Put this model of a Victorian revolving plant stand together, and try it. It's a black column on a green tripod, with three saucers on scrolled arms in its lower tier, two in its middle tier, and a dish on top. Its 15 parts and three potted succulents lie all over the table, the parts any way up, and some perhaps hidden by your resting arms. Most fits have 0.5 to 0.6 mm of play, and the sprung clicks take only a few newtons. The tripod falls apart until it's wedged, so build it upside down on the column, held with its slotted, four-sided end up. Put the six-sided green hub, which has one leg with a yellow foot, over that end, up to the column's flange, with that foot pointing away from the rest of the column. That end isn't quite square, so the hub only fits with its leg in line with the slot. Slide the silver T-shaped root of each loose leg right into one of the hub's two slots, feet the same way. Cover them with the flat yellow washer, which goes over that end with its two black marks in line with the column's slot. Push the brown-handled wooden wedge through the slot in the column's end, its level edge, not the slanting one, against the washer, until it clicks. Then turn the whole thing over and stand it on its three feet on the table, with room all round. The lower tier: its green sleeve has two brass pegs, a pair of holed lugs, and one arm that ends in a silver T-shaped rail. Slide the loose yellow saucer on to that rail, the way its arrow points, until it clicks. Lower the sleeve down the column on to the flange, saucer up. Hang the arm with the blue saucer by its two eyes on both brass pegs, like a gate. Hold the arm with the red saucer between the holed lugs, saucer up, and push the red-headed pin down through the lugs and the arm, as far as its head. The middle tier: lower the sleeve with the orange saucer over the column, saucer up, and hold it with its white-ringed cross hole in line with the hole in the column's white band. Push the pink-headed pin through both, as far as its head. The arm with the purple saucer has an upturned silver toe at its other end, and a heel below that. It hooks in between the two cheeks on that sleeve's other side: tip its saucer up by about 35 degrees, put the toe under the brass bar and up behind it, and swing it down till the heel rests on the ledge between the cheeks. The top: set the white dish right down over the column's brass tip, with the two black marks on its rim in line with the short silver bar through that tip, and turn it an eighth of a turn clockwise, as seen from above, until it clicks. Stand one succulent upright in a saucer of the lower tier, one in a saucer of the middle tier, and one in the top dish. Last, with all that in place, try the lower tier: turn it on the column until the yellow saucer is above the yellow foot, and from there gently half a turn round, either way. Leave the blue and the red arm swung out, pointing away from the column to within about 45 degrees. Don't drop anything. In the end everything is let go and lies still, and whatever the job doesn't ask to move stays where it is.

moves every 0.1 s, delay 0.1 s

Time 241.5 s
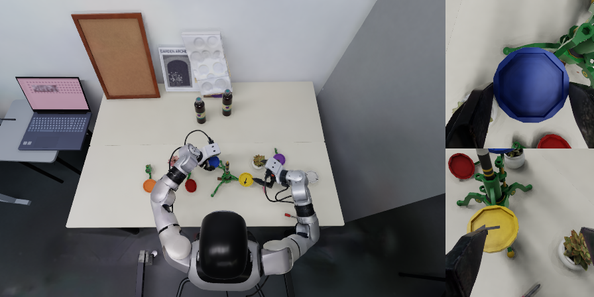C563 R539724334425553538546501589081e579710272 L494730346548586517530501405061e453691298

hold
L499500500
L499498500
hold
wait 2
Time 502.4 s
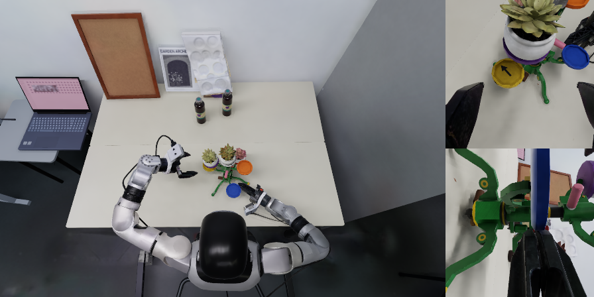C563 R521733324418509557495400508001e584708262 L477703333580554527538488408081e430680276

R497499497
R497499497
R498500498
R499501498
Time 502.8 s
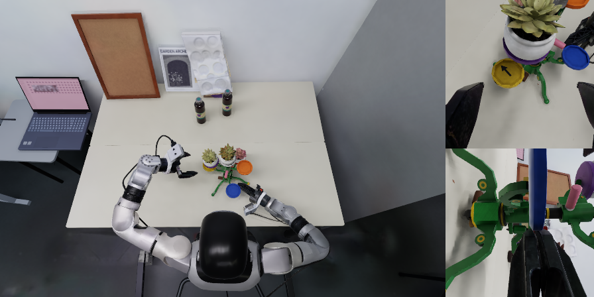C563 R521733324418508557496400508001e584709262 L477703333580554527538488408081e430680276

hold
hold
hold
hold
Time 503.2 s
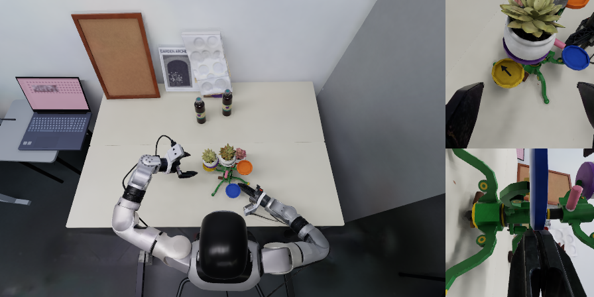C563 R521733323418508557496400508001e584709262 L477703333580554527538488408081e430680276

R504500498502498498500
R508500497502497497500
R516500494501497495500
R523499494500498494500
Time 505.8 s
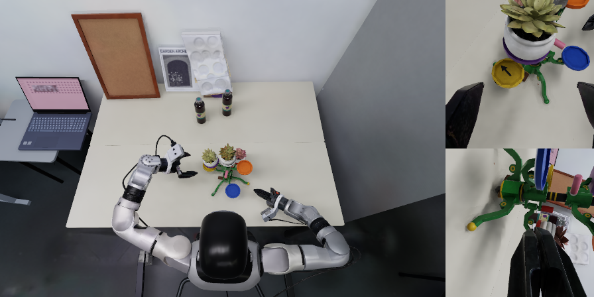C563 R536730316420533551470406514001e590689257 L477703333580554527538488408081e430680276

R501500500500500500540
R500500500500500500540
R499500500500500500540
R499500500500499500535
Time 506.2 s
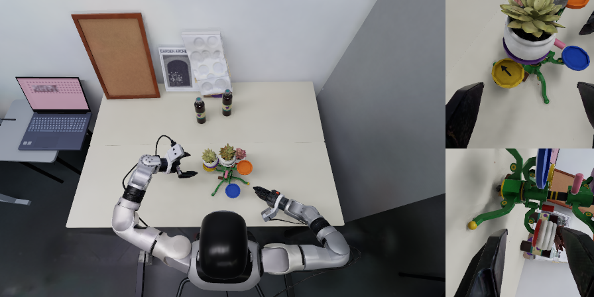C563 R537730316421533551470406514062e590689257 L477703333580554527538488408081e430680276

R499500500500499500520
R500500500500500501506
hold
hold
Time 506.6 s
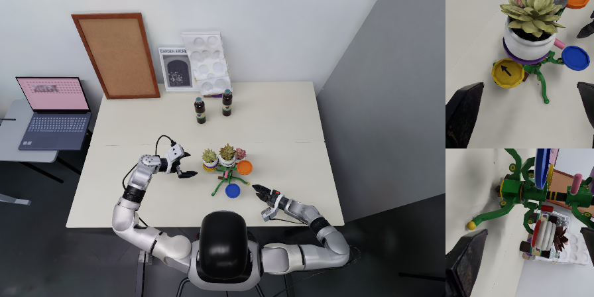C563 R537730316420532551470405514081e590689257 L477703333580554527538488408081e430680276

hold
hold
hold
hold
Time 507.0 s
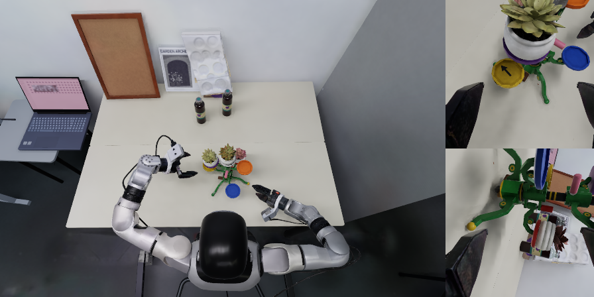C563 R537730316420532551471405514081e590689257 L477703333580554527538488408081e430680276

hold
hold
hold
hold
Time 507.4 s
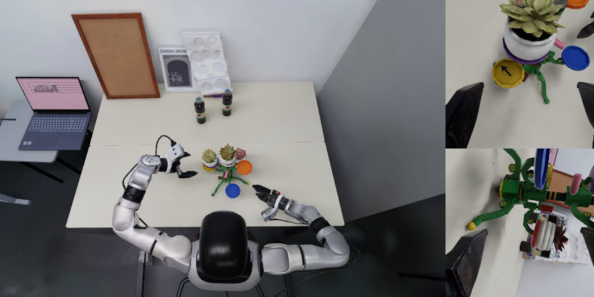C563 R537730316420532551471405514081e590689257 L477703333580554527538488408081e430680276

hold
hold
hold
hold
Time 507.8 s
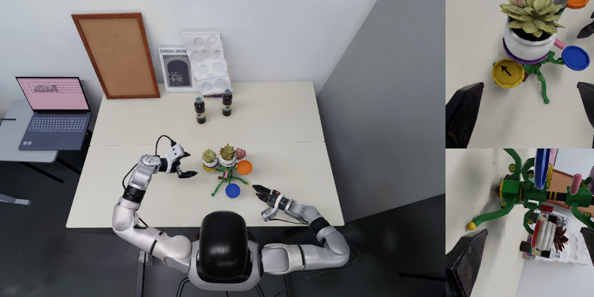C563 R537730316420532551471405514081e590689257 L477703333580554527538488408081e430680276

done
